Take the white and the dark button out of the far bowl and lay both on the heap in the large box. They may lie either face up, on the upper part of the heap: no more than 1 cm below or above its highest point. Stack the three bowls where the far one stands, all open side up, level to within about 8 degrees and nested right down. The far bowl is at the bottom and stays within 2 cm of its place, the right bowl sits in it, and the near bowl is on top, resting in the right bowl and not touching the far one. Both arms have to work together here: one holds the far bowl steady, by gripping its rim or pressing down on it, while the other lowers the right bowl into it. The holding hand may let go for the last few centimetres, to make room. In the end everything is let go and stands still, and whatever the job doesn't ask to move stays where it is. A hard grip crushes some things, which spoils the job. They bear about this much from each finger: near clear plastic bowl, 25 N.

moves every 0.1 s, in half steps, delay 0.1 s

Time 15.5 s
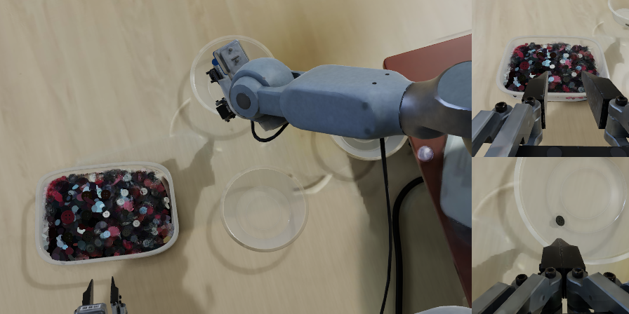C574 R499841367484596525586501552000e580717319 L449801282489557581599500514031e465722138

R506498508e496484507
R502496507
R501498504
hold
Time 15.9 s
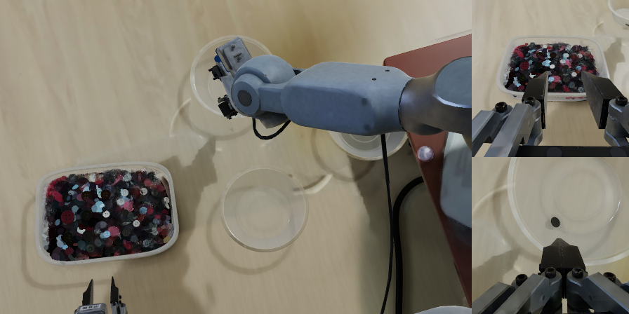C574 R500841368485596525586501550000e579715320 L449801282489557581599500514031e465722138

R501498504
hold
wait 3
R494528506
R486556512
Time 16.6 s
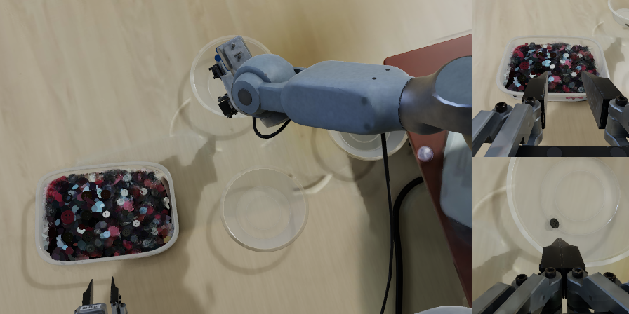C574 R500841369484595525586501551000e578716319 L449801282489557581599500514031e465722138

R496546505
R503546509
R499550516
R501542504
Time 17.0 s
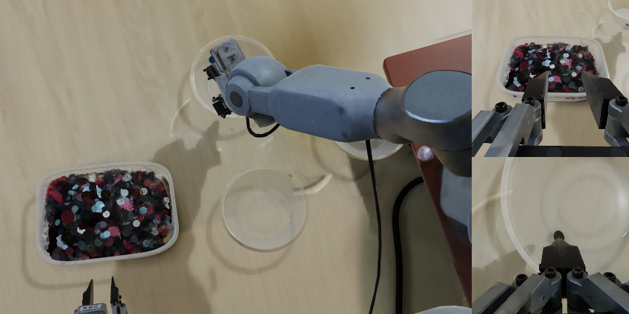C574 R497850371484595525586501551000e570720317 L449801282489557581599500514031e465722138

R509528505
R510522509
R505520504
R508518502
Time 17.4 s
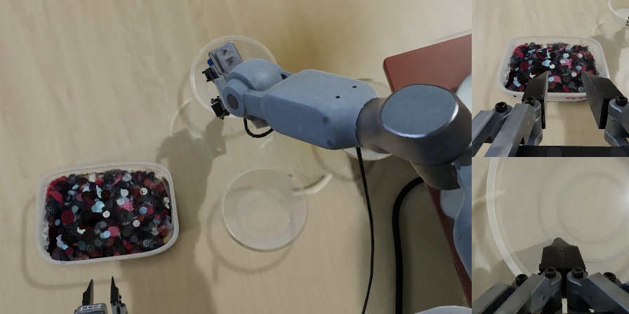C574 R496855372484595525586501551000e565724314 L449801282489557581599500514031e465722138

R506514506
R508512507
R508508509
R509506511
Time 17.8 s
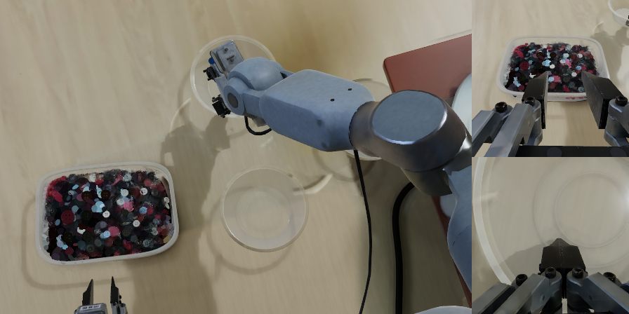C574 R497857374484595525586501551000e562725312 L449801282489557581599500514031e465722138

R508504513
R508504513
R508504509
R505498497
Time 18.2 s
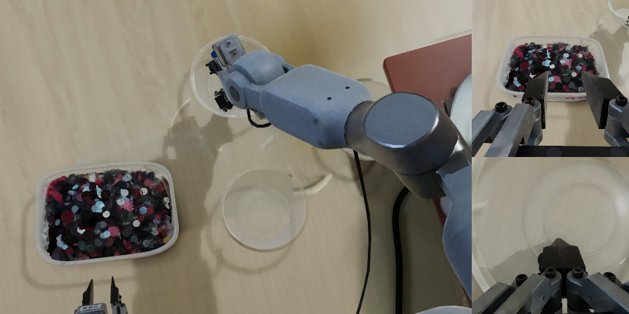C574 R498857377484595525586501550000e560725312 L449801282489557581599500514031e465722138

R503492490
R501488492500500500523
R499488496499500502523
R499494496499500502517
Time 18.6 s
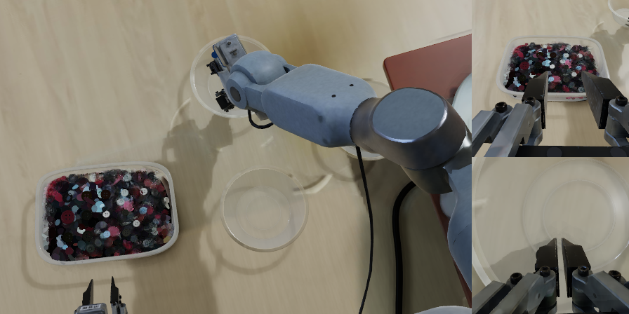C574 R499856376485596525586500551013e562724313 L449801282489557581599500514031e465722138

hold
hold
hold
hold
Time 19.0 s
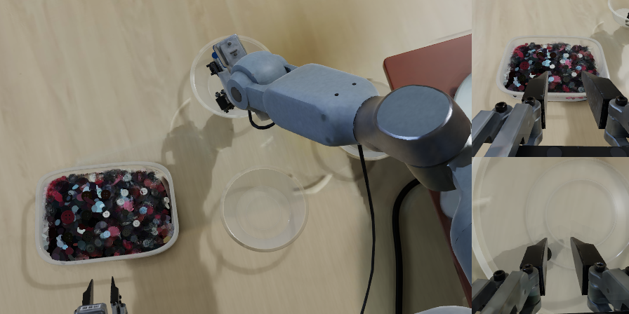C574 R499855376484596525586501551023e563724313 L449801282489557581599500514031e465722138

R497488495493500496494
R495478490488500492494
R487478494495500496489
R490488491498500499490
R493498481496500499492
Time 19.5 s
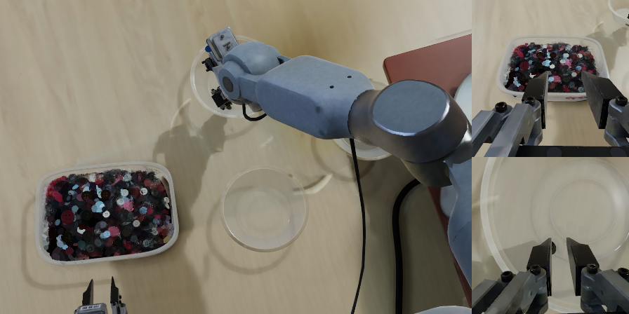C574 R498852374488597520586500551013e562722314 L449801282489557581599500514031e465722138

R494498486498500499494
R495504490500500500495
R496510492
R501514492
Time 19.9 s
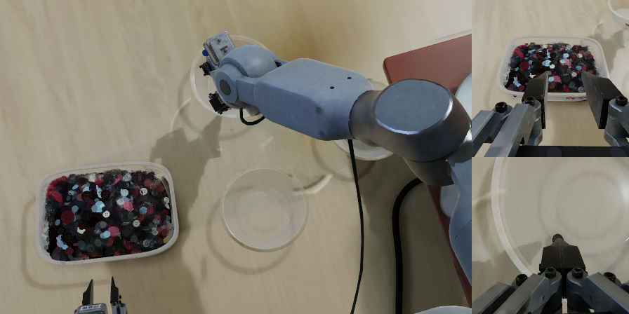C574 R497852372488597520586500550000e562722314 L449801282489557581599500514031e465722138

R498510493
R499506496
R501504498500498500504
R501504496
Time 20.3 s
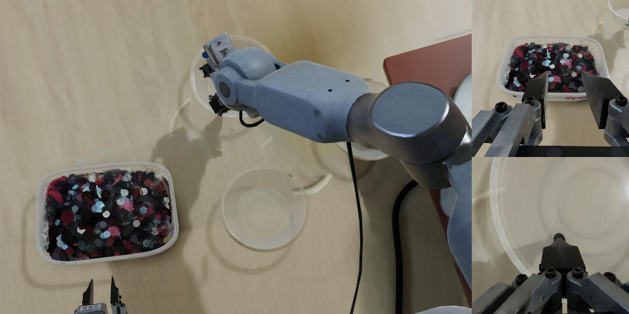C574 R497853372488597519586501550000e562723314 L449801282489557581599500514031e465722138

R503504497
R501502496
hold
hold
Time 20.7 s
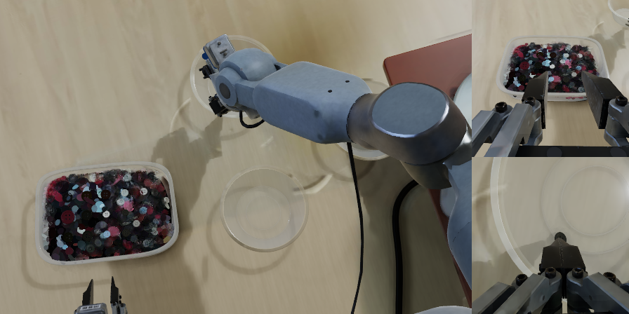C574 R497853371488597519586501551000e562723314 L449801282489557581599500514031e465722138

hold
hold
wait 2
R500504500
R501510503
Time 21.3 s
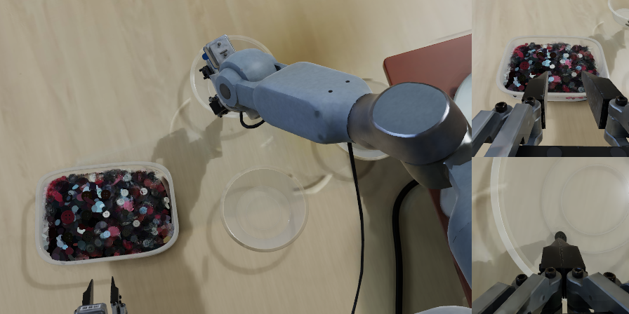C574 R497854371488597519586501551000e562723314 L449801282489557581599500514031e465722138

R501510504
R499508504
R499508504
R501508504
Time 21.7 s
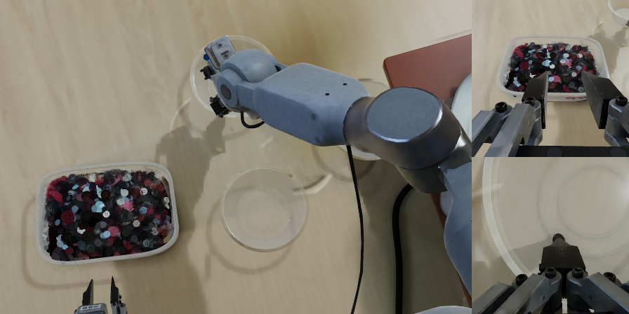C574 R497855372488597519586501551000e560724312 L449801282489557581599500514031e465722138

R501508504
R501508504
R501506504
R501506504
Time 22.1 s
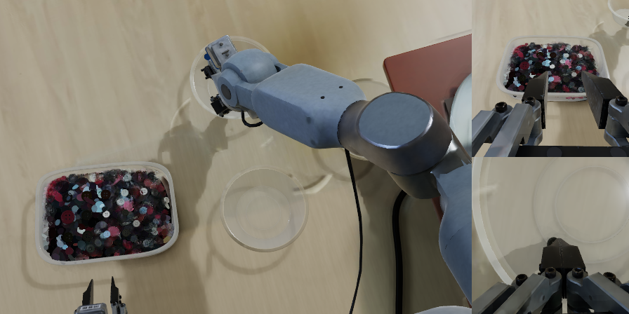C574 R497857373488597519586501551000e558725311 L449801282489557581599500514031e465722138

R500504506
R499502508
R502500513504502501500
R500500513506502506500
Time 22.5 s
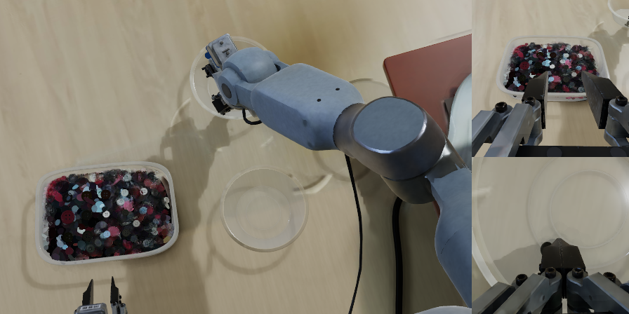C574 R498858374488597520586500551000e556726310 L449801282489557581599500514031e465722138

R504500514506500506500e517492512
R506500513505500504500e511492510
R505498510
R504492501
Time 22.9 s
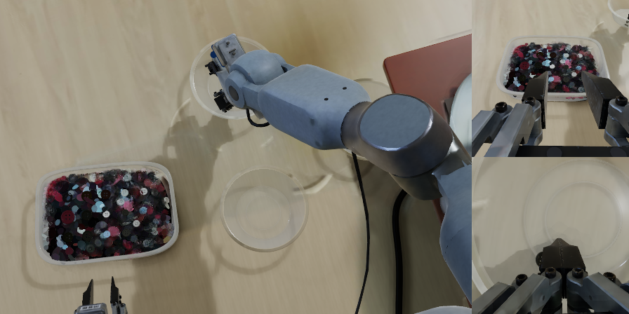C574 R498858377484596524586501551000e559725311 L449801282489557581599500514031e465722138

R505486497
R499484497502500501523
R492484498501500503523
R492490498499500502517
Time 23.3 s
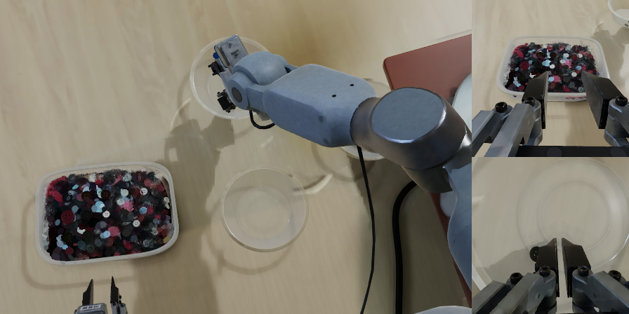C574 R499856376485596525586500551013e562724313 L449801282489557581599500514031e465722138

R495494503
R497494503
R497496503
R495496503
R497496503
R495496503
R497496503
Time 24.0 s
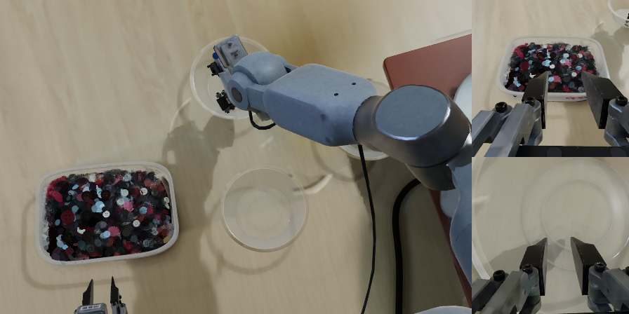C574 R499856376485596525586500551023e563724313 L449801282489557581599500514031e465722138

R497498501
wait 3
R498500499497516503500
R499500497494530504500
R497502495494534506500
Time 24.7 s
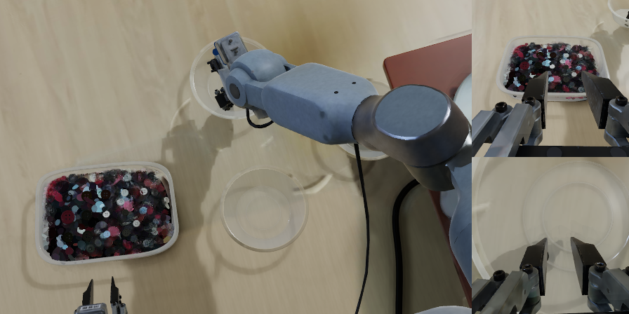C574 R498855376485596525590502544023e563724313 L449801282489557581599500514031e465722138

R498502493494534506500
R499502496492534504500
R497502495492534506500
R497502495494536506500
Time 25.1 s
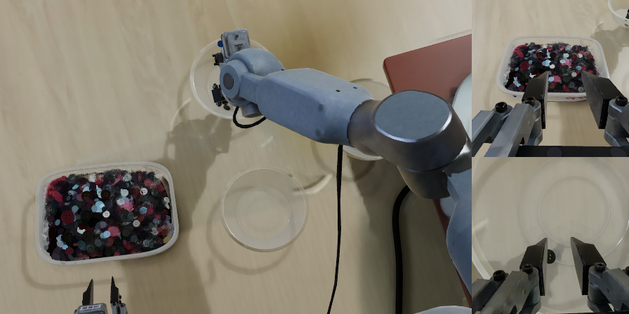C574 R498854376487596523598508520023e562726311 L449801282489557581599500514031e465722138

R504504495494536504500
R498504493494534506500
R496502494494534506500
R501502496492534504500
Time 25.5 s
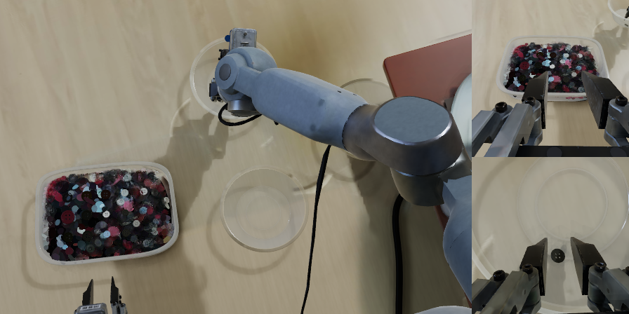C574 R497854375489597522599513493023e560728310 L449801282489557581599500514031e465722138

R500502494492534504500
R501504496497520503500
R503506497
R505504497
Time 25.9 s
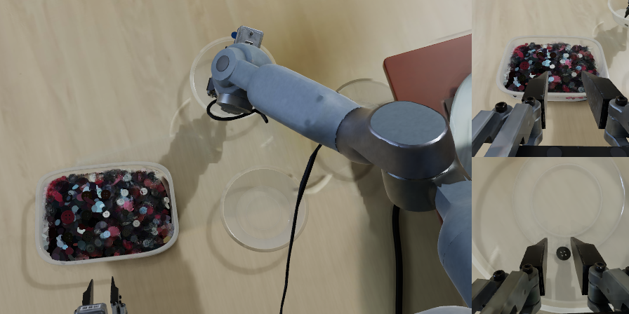C574 R496854375490597521596515475023e558729308 L449801282489557581599500514031e465722138

R505502497
R504502499
R504504499e500508494
R504504499
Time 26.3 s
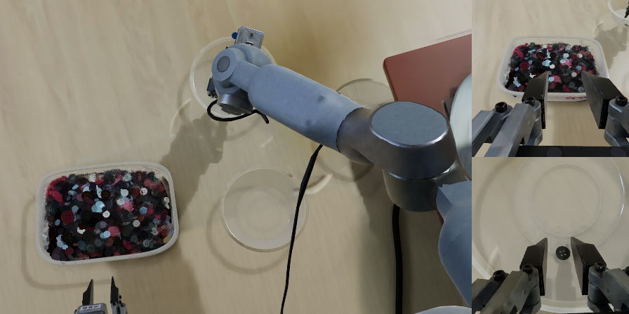C574 R497854375490597521596515476023e559729308 L449801282489557581599500514031e465722138

R498502493
hold
hold
R505500504
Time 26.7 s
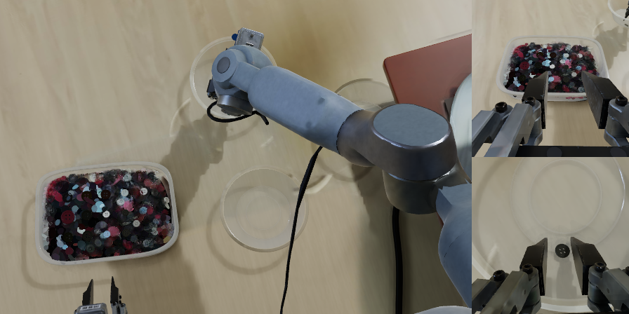C574 R496855374490597521596515475023e559730308 L449801282489557581599500514031e465722138

hold
hold
hold
hold
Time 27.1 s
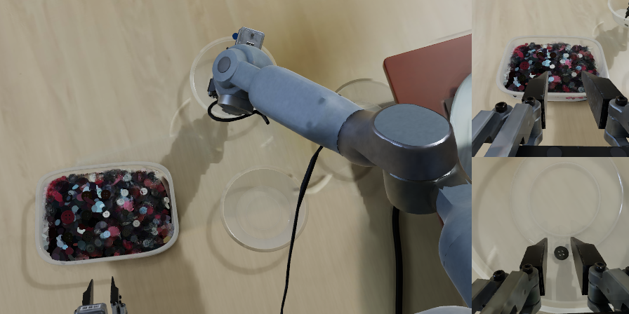C574 R497854375490597521596515475023e559730308 L449801282489557581599500514031e465722138

hold
R499506496
R499510491
R495510488
R491508489
R490506491
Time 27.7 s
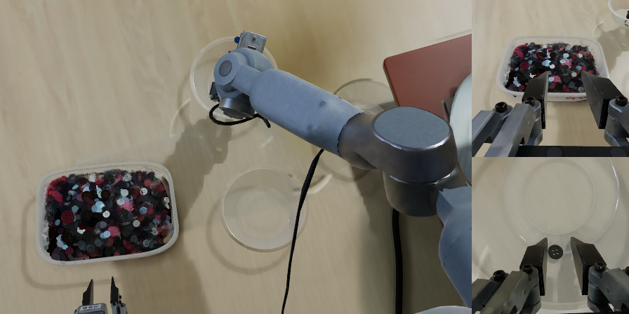C574 R498856374491597521596514475023e559731307 L449801282489557581599500514031e465722138

R490504493
R494502494500500500496
R494502494
R494502494500500500488
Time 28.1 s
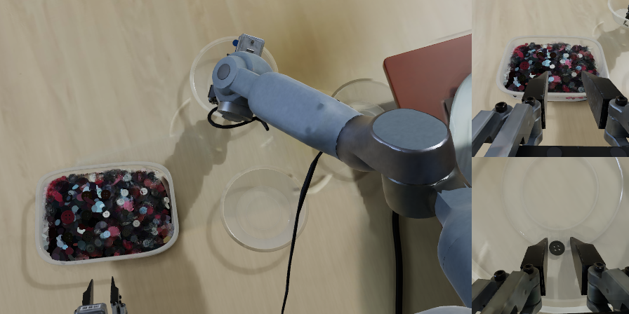C574 R497857373491597521596514475021e559731306 L449801282489557581599500514031e465722138

R494502494500500500489
R494500494500498500491
R493500496499498502493
R496500499499500502495
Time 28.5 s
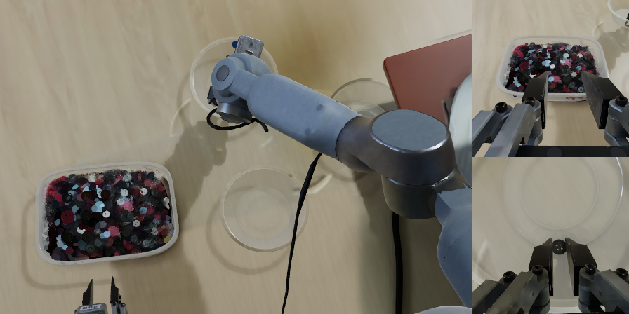C574 R496857372491597521596515475013e559732306 L449801282489557581599500514031e465722138

R500500500500500500495
R501494503500500500504
R501488504
R495456503
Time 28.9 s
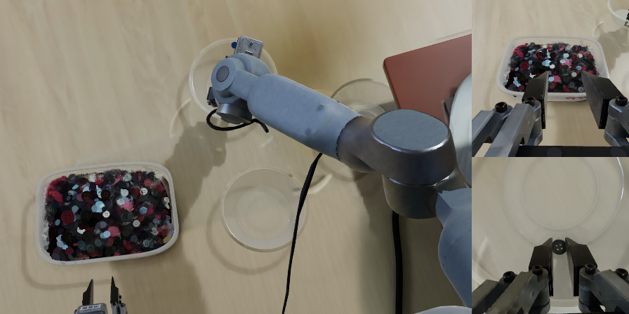C574 R497857372491597520596514475013e560731307 L449801282489557581599500514031e465722138

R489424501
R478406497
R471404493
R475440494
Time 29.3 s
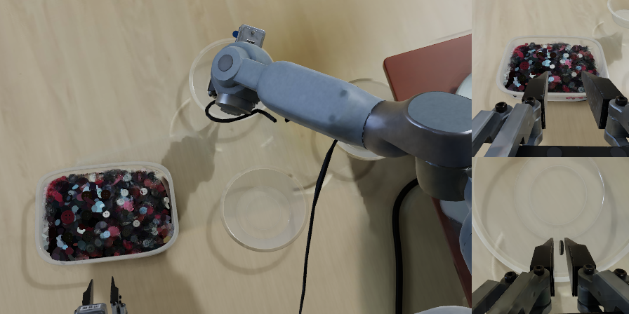C574 R497844371492598520596513474010e569728311 L449801282489557581599500514031e465722138

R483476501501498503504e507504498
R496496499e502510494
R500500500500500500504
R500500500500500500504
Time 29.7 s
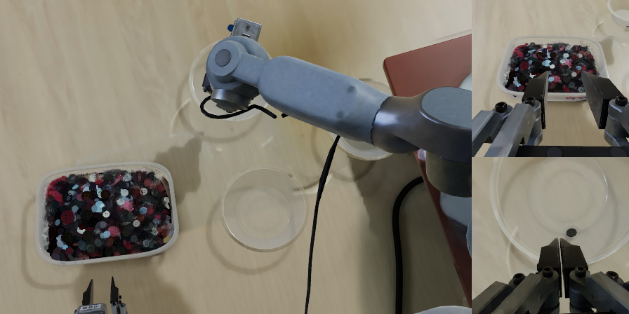C574 R495839371491597521596514475002e572727312 L449801282489557581599500514031e465722138

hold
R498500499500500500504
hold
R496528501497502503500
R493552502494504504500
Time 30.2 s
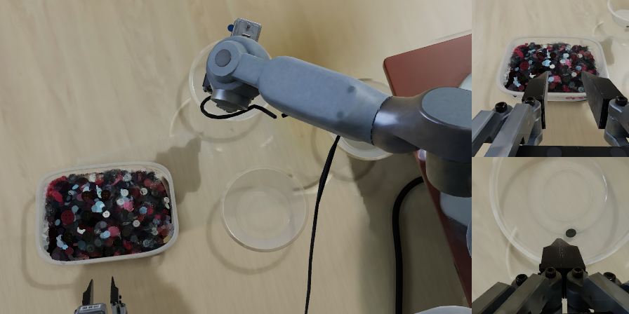C574 R495839371491597521596514475000e572727312 L449801282489557581599500514031e465722138

R500544500495506503500
R503534503495506503500
R497534503497504503500
R497532501497504501500
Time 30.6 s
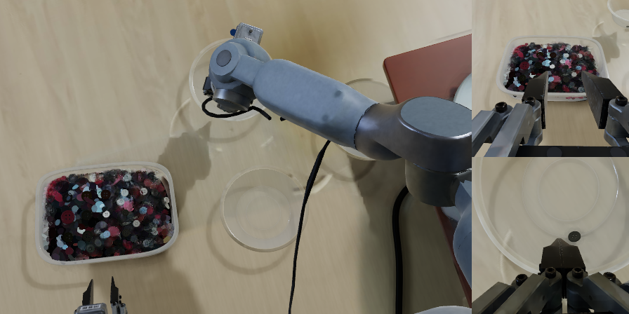C574 R494848372489598518595516472000e565730310 L449801282489557581599500514031e465722138

R501528498
R501522503
R500520500497500501500
R498516499
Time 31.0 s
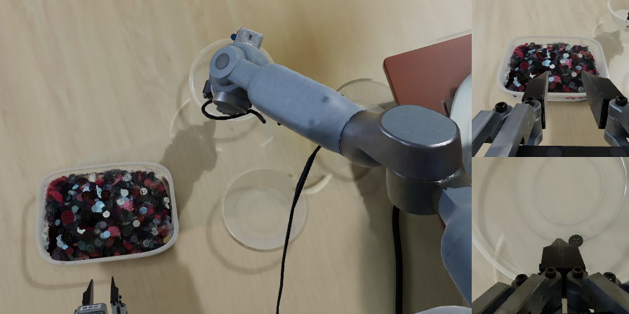C574 R494853372488598517594516470000e560731307 L449801282489557581599500514031e465722138

R502514501
R500510500
R498508499
R498510499
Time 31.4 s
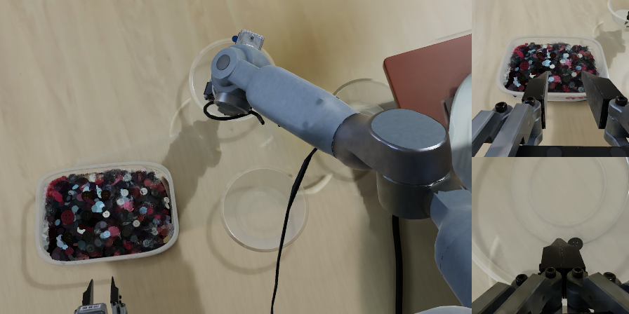C574 R494856372488598516594517470000e557731306 L449801282489557581599500514031e465722138

R498508499
R498508499
R494504500
R496502501
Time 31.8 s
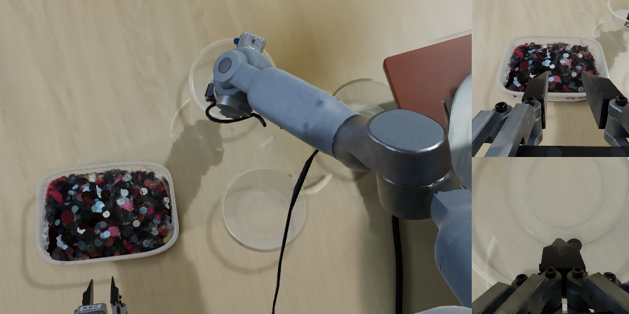C574 R495857371487598517594517470000e557731306 L449801282489557581599500514031e465722138

R494500500
R494500500
R496500501
R496500501
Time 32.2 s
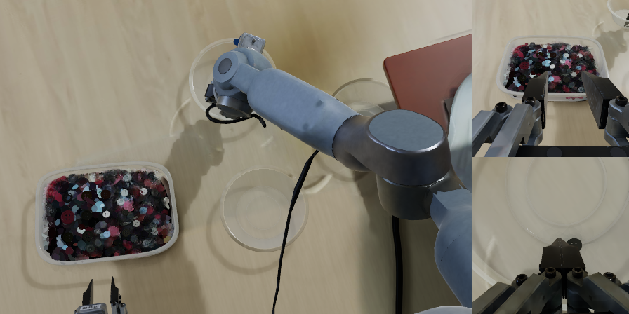C574 R494857371487598517594517470000e557731306 L449801282489557581599500514031e465722138

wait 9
R503500499500500500500
R505500497
R508500496
R509502497
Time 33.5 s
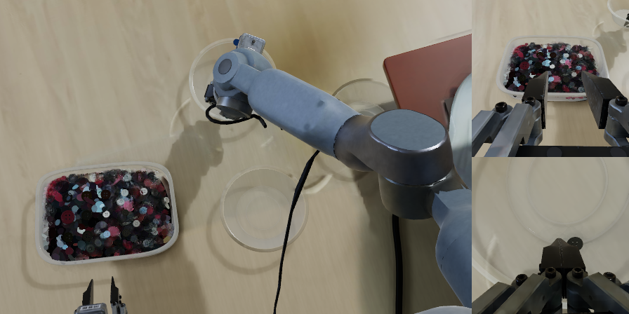C574 R494857371487598517594518470000e558731306 L449801282489557581599500514031e465722138

R509502497501492498500
R511502499501484496500
R510500501503480497500
R510498507503478497500
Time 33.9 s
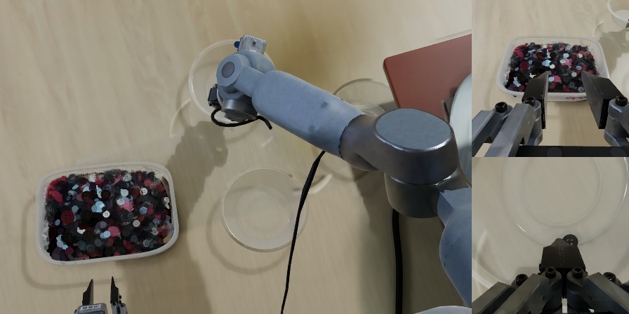C574 R496858370487598517596516478000e560731307 L449801282489557581599500514031e465722138

R512498508504476495500
R511496510504476493500
R512498508506470494500
R513498511506466494500
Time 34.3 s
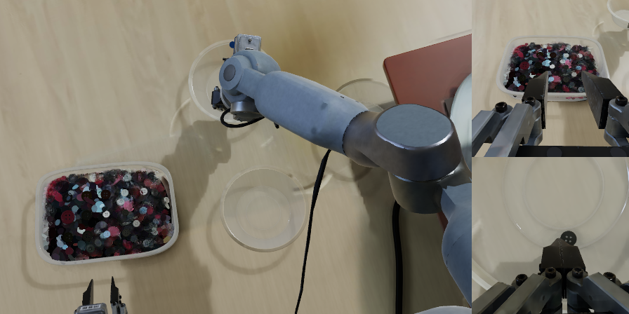C574 R497858371487598517599514496000e561730308 L449801282489557581599500514031e465722138

R516498509506464494500
R513498513507464492500
R513498511507464492500
R511498512508464494500
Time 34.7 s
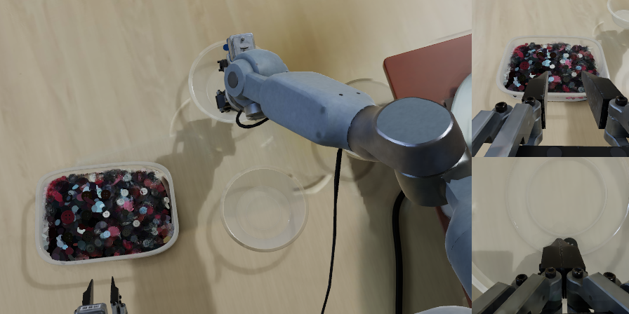C574 R500858372487598518597509523000e562728310 L449801282489557581599500514031e465722138

R513498513506464496500
R517498514506464496500
R518498516508466496500
R519498514506466496500
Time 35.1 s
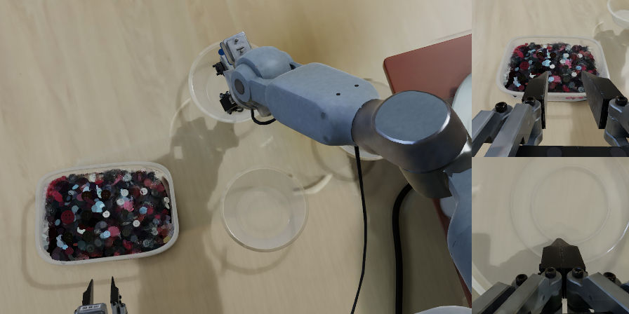C574 R501858374485597518588505548000e563726312 L449801282489557581599500514031e465722138

R511484506503480497500
R512470502503494497500
R507442492500498500523
R503420484499500502523
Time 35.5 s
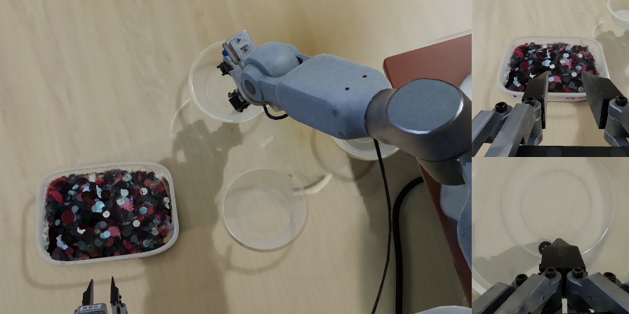C574 R505854374485597519582501558003e568722315 L449801282489557581599500514031e465722138

R495442490501498503517
R486478491
R492498493
hold
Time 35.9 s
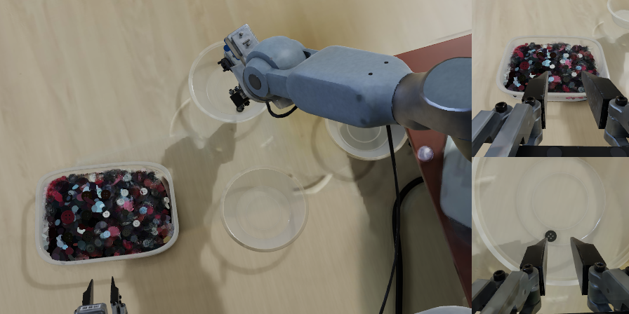C574 R505846372484597519581502558023e576716319 L449801282489557581599500514031e465722138

hold
R498502493496516499500
R496504486492532498500
R491508482490536497500
R492510487490536497500
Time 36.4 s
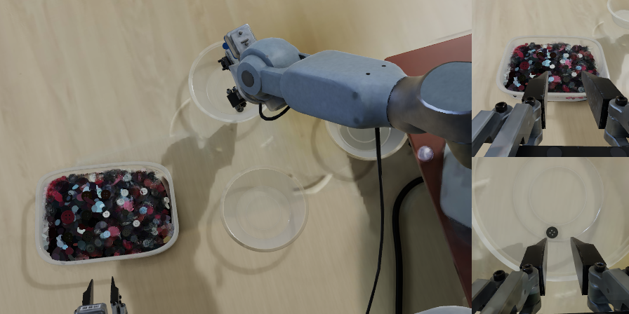C574 R505846371489598518589502545023e574718318 L449801282489557581599500514031e465722138

R496524494496522499500
R496534499500506500500
R503534499e470510490
R504526501
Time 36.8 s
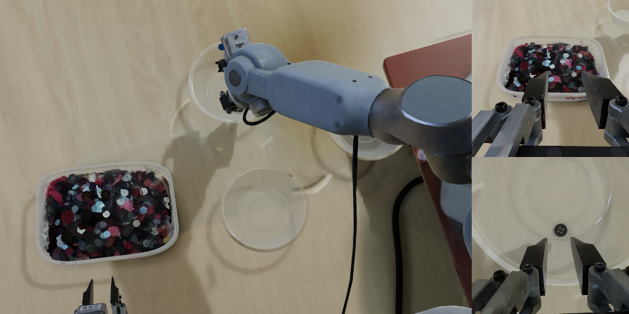C574 R503851369491598516594503534023e569722315 L449801282489557581599500514031e465722138

R508520509
R506518508
R506512502
R504512501
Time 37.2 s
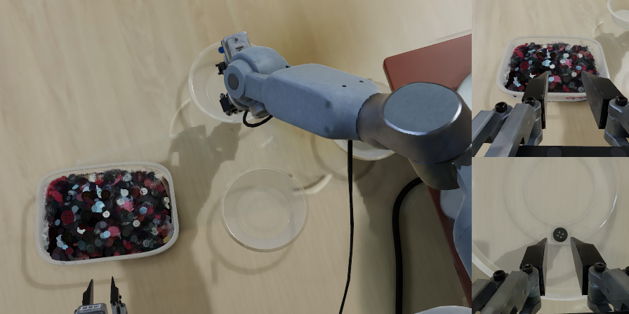C574 R503855370492598516594503534023e565724314 L449801282489557581599500514031e465722138

R501514503
R502512501
R504508501
R504508501
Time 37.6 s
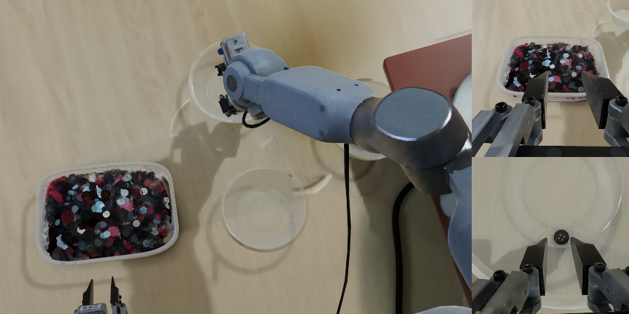C574 R503857370492598516594502534023e562725312 L449801282489557581599500514031e465722138

R503508499
R503508499
R503506499498500499494
R505504497499500497494
